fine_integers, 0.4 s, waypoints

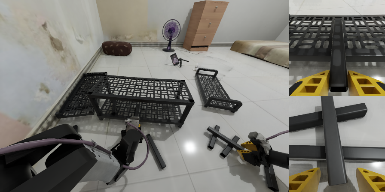R 225 -524 40, 60 39 -69, 54 -84 0, 47. L 353 29 75, 94 -12 -32, -12 -99 1, 22. Camera 59 -2 547, 76 -5 -65, -4 -100 3
22533,-52389,4044,-25942,-7670,-11021,4723,35323,2908,7475,24891,-1440,17829,2196

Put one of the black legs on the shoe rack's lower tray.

22555,-52190,3738,-25912,-7665,-11041,4576,35725,2599,7644,24813,-1564,17908,0
